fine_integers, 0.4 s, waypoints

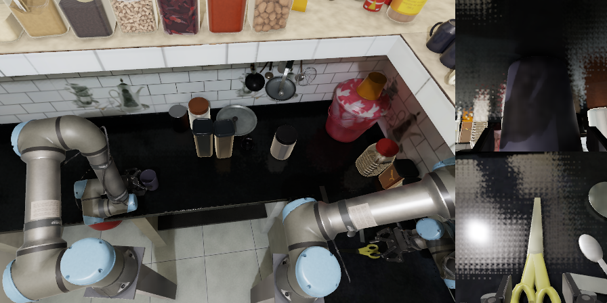R 164 -730 57, -5 57 -82, 100 8 -1, 54. L 442 337 70, 43 -76 -48, 87 49 1, 87. Camera -103 -50 1199, 55 0 -84, 4 -100 3
16366,-73025,5736,-17885,-19303,-5609,5406,44218,33709,7046,10809,18477,-6298,8739

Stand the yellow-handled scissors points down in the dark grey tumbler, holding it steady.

16365,-73012,5727,-17859,-19305,-5617,5420,44174,33760,6986,10792,18495,-6333,4760
